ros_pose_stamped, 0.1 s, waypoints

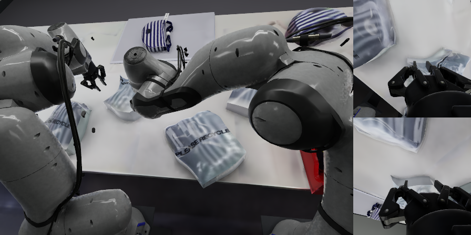R 483 258 150, 18 17 -97, -68 73 0, 88. L 616 542 129, 1 -3 -100, 87 -50 2, 39. Camera -6 -7 838, 51 16 -84, 9 -99 -13
right_pose: {position: {x: 0.4833, y: 0.2576, z: 0.1498}, orientation: {x: -0.362, y: 0.924, z: 0.049, w: 0.117}}
right_gripper: {position: 0.0885}
left_pose: {position: {x: 0.6156, y: 0.5421, z: 0.1289}, orientation: {x: 0.866, y: 0.500, z: -0.003, w: 0.015}}
left_gripper: {position: 0.0395}

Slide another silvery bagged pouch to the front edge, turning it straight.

right_pose: {position: {x: 0.5077, y: 0.3063, z: 0.1288}, orientation: {x: -0.390, y: 0.913, z: 0.046, w: 0.109}}
left_pose: {position: {x: 0.6265, y: 0.5387, z: 0.1288}, orientation: {x: 0.884, y: 0.468, z: 0.000, w: 0.001}}
left_gripper: {position: 0.0369}
